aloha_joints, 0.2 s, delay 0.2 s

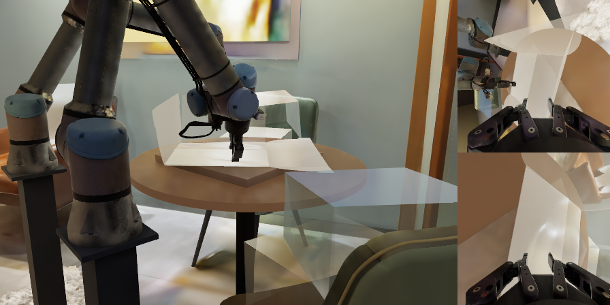R joints 82 -76 132 -161 -60 27, 509 -106 55, 29 46 -84, 42 72 55, 50. L joints 78 -57 70 -91 -126 20, 649 151 200, -28 -55 -79, 35 71 -61, 50. Camera -284 -1092 379, 60 76 -25, 79 -62 0
[1.367, -0.991, 1.222, -1.587, -2.196, 0.343, 0.57, 1.429, -1.318, 2.304, -2.803, -1.042, 0.476, 0.57]

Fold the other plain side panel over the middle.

[1.143, -1.005, 1.291, -1.772, -2.142, 0.152, 0.57, 1.429, -1.318, 2.304, -2.803, -1.042, 0.476, 0.57]
